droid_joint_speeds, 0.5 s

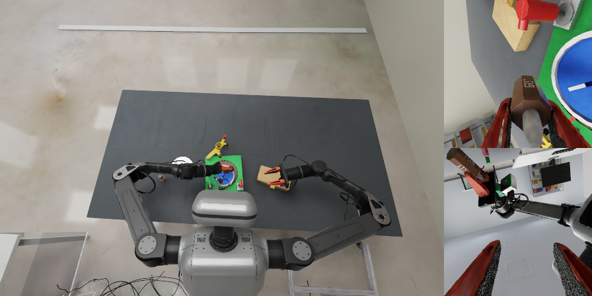R joints 24 107 -60 77 -52 94, 300 -199 299, -20 97 -12, -96 -17 23, 50. L joints -22 143 -48 46 43 57, 369 -1 184, 23 -77 -60, -18 57 -80, 30. Camera 78 5 1225, 37 1 -93, 3 -100 0

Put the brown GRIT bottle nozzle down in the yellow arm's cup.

[0.00, 0.00, 0.00, 0.00, 0.00, 0.00, 0.48, 0.05, 0.31, 0.17, 0.30, -0.21, 0.30, 0.80]
